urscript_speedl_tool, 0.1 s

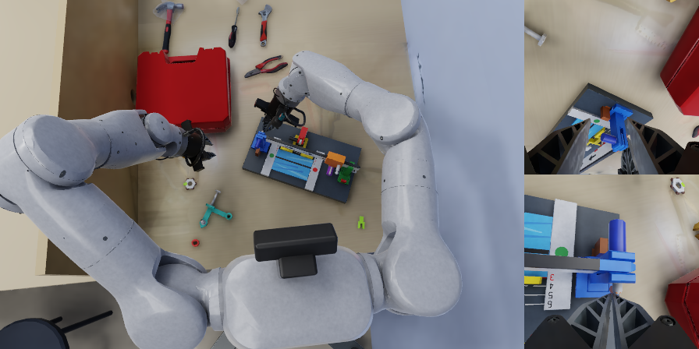R 10 970 450, -43 87 -24, -88 -35 31, 0. L -138 904 360, 46 86 20, -29 -6 95, 33. Camera 1057, 0 95 30, 100 0 0

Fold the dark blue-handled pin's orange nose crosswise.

speedl(in_tool([-0.004, 0.002, -0.003, 0.00, 0.00, 0.00]), a=5) # right
rq_move(255) # right
speedl(in_tool([0.000, 0.000, 0.000, 0.00, 0.00, 0.00]), a=5) # left
rq_move(151) # left
